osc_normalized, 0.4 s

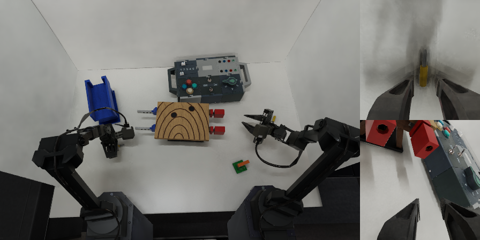R 362 -265 98, 60 67 -43, 74 -26 62, 26. L 286 325 16, 0 -1 -100, -98 -22 0, 25. Camera -20 32 1017, 39 -1 -92, -4 -100 -1

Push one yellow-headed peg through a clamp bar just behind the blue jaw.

[-0.001, -0.001, -0.003, 0.000, 0.000, 0.000, 0.22, 0.000, 0.000, -0.008, 0.000, 0.000, 0.000, 0.28]
